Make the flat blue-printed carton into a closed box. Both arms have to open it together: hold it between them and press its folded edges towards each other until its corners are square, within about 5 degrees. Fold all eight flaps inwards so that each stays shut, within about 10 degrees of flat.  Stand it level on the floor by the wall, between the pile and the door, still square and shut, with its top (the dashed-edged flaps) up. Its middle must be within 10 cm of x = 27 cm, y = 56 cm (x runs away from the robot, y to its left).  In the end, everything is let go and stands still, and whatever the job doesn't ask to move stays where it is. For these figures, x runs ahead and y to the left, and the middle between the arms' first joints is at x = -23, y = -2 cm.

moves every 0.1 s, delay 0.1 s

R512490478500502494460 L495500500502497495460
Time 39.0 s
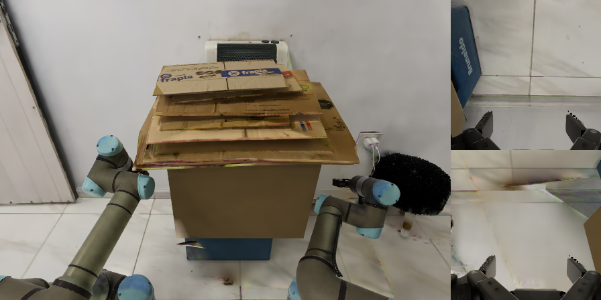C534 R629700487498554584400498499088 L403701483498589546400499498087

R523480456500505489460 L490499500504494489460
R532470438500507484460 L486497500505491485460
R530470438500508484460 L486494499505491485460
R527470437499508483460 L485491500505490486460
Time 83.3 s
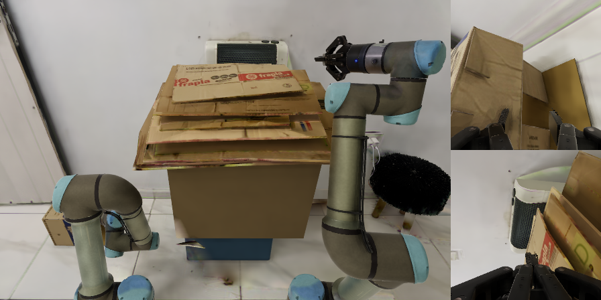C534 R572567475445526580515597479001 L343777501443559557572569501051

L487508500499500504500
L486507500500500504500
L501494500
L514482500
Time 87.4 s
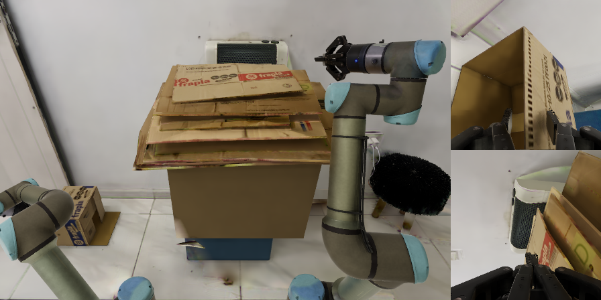C534 R572567475445526580515597479001 L295759502567551554561421499046

L509479500500500500493
L505476500500500500493
L502473500500500500490
L502473500
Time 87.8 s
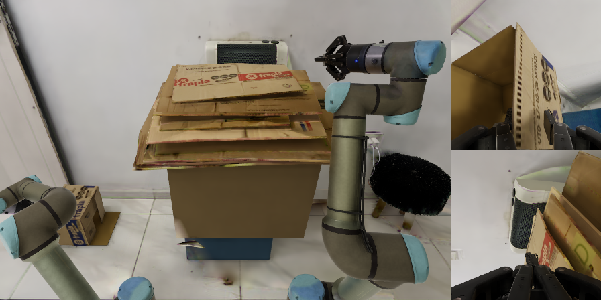C534 R572567475445526580515597479001 L299752502567551554561421500039

L502481500500500500461
L501490501500500500464
L500497501500500500465
L500498500500500500480
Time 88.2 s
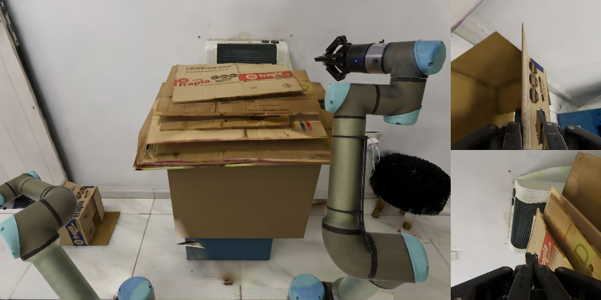C534 R572567475445526580515597479001 L299747502567551554561421500013

L500498500500500500494
hold
hold
hold
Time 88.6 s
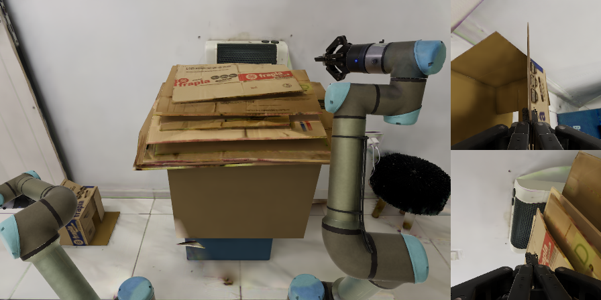C534 R572567475445526580515597479001 L299747502567551554561421500004

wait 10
L504498500500500502496
L508497500500500503497
L512497500500500504497
L512498500500500503497
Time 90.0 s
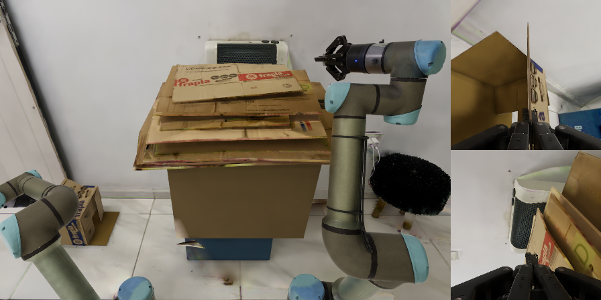C534 R572567475445526580515597479001 L301746502565553554563422500004

L512498499500500503497
L512498499500500503497
L512498499500500504497
L513498500500500504497
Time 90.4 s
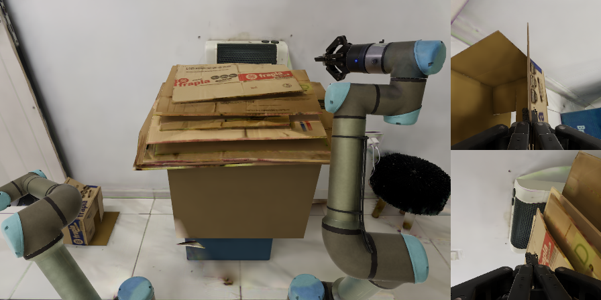C534 R572567475445526580515597479001 L305744502563555554566425499004

L513498500500500504497
L513498499500500503497
L512498499500500503497
L512499499500500503497
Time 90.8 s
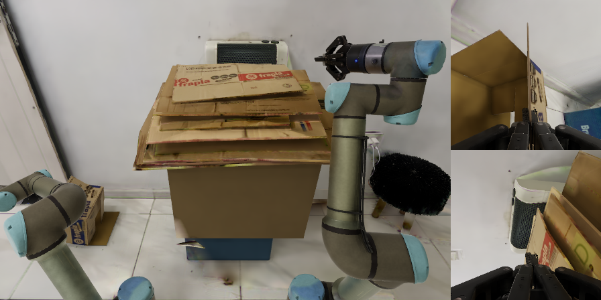C534 R572567475445526580515597479001 L309743501560558555570428499004

L512499500500500504497
L513499500499500504497
L513500500499500504497
L513500499499500503497
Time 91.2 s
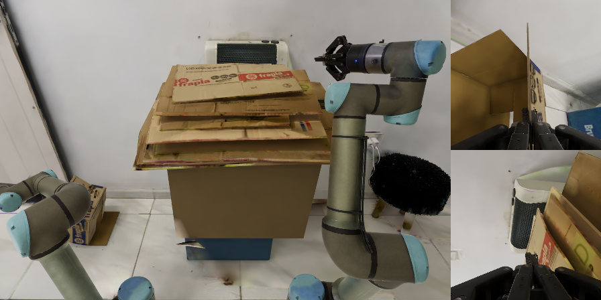C534 R572567475445526580515597479001 L314742501558561555573432499004

L513500499500500503497
L513500499500500503497
L513500500500500504497
L512500499500500504497
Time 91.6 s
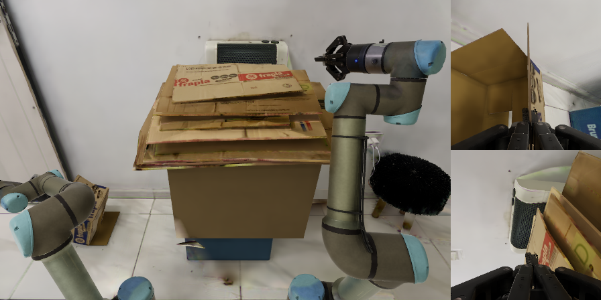C534 R572567475445526580515597479001 L318741501555563555576435500004

L513501499500500503497
L513501499500500503497
L513501500499500503497
L513501500499500504497
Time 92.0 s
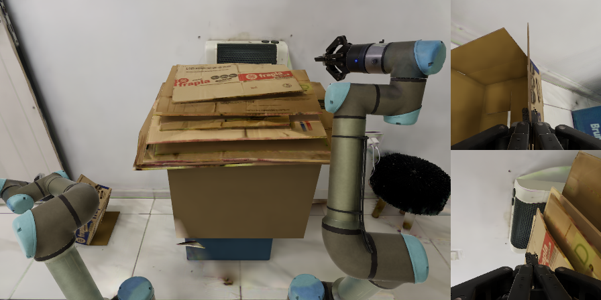C534 R572567475445526580515597479001 L323740501552565555578438499004

L513502499500500503497
L513502499500500504497
L512503499500501503497
L513503500499500504497
